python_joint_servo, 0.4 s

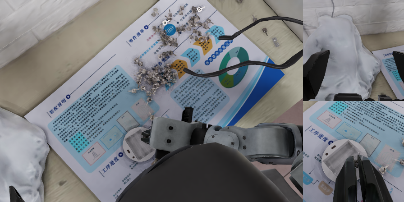R joints 0 -35 40 -44 19 42 -7, 174 -23 34, 59 55 -59, 68 -73 0, 4. L joints 54 60 36 -49 -65 2 3, 220 225 173, 93 -20 -32, -21 -98 0, 82. Camera 115 13 717, 15 -12 -98, -60 -80 0
right.servo_j([-0.003, -0.603, 0.702, -0.763, 0.331, 0.731, -0.126])
right.gripper.move(0.004)
left.servo_j([0.946, 1.046, 0.627, -0.862, -1.136, 0.034, 0.054])
left.gripper.move(0.082)

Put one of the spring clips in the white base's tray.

right.servo_j([-0.020, -0.559, 0.770, -0.728, 0.290, 0.712, -0.146])
right.gripper.move(0.000)
